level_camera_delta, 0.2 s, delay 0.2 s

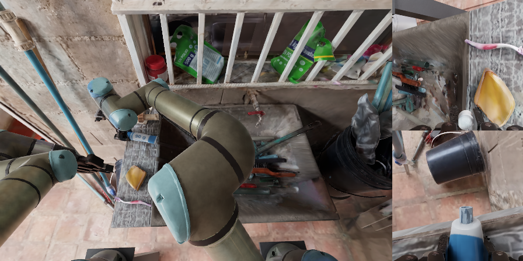R -304 753 432, 1 100 -1, 15 1 99, 36. L -299 623 222, 71 70 2, -70 71 -3, 17. Camera 773, 1 85 52, 100 -1 0

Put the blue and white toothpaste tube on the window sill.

R534434495501499506464 L500500500500500500484
